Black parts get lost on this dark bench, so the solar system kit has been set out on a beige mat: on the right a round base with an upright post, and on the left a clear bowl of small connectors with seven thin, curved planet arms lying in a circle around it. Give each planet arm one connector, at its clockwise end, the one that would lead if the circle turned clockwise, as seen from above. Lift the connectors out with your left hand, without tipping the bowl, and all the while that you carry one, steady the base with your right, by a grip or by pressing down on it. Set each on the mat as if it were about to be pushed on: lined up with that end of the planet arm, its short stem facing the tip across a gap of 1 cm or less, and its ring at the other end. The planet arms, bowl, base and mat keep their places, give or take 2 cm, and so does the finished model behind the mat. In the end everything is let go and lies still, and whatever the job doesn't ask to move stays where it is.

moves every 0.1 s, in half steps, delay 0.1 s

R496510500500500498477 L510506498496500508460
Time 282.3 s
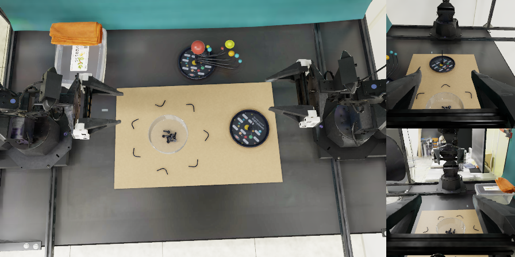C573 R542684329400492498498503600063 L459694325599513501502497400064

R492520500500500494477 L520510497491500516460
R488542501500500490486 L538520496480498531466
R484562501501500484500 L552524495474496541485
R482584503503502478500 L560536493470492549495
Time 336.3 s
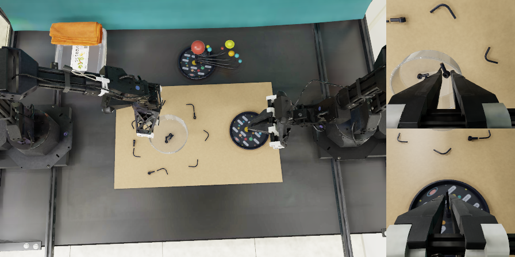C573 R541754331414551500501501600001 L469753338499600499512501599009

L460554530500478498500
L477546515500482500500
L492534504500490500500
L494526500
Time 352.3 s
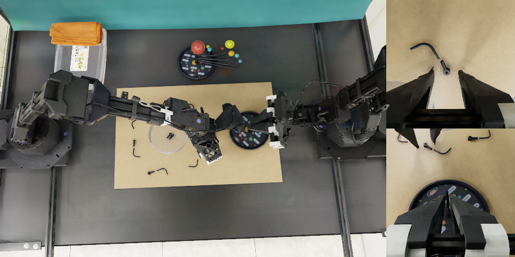C573 R541754331414551500501500600001 L507764318500600500549500413030

L472428509500554498500
L445438515500584498500
L423460524502600500500
L410486530502606500500
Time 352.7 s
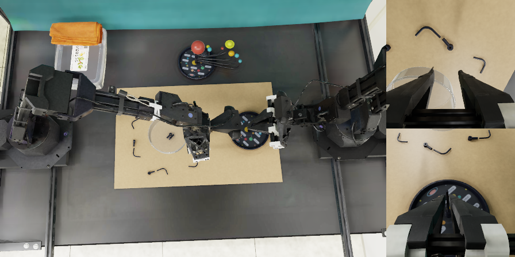C573 R541754331414551500501500600001 L501753319501600500511500401030

L408500532502608500500
L425510526500592500500
L441516521500578500500
L465514512500544502500
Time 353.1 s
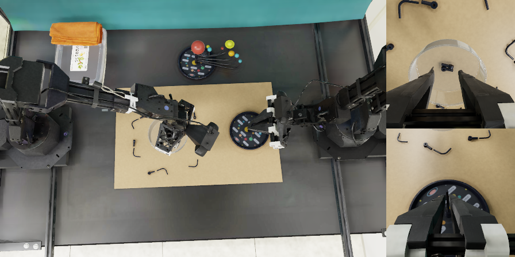C573 R541754331414551500501500600001 L488752323502600500449501414030

L482512507500518502500
L490510504
L492508504
L494508504
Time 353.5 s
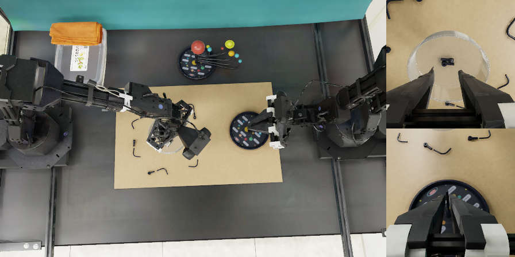C573 R541754331414551500501500600001 L485753324502600500438501422030

L494508504
L496506504
L496504504
L496504500
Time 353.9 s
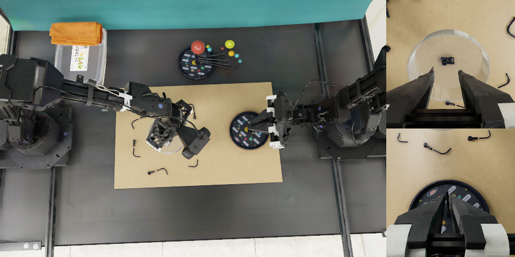C573 R541754331414551500501500600001 L485753325502600500437501422030

L498504500
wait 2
L500514500
L502528502
L500542502500502502500
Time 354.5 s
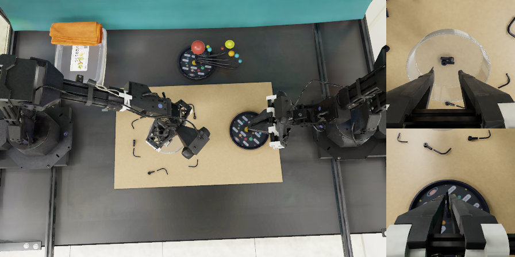C573 R541754331414551500501500600001 L485754325502600500437501422030

L500550504
L496544502
L496532502
L496520500
